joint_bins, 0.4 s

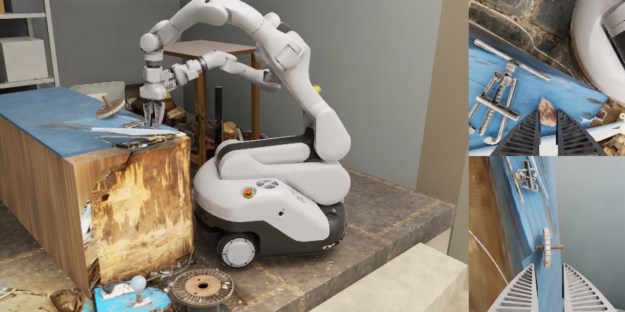R joints -88 -42 39 -152 -31 -9 47, 497 -272 682, 91 25 -34, 33 8 94, 42. L joints -83 11 136 -93 -59 20 -56, 499 19 587, 5 -4 -100, -88 48 -6, 26. Base. Camera 465 1919 1133, -15 -93 -34, -99 15 0

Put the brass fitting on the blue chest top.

128 128 128 128 128 128 128 91 124 129 127 128 127 129 122 101 128 128 128
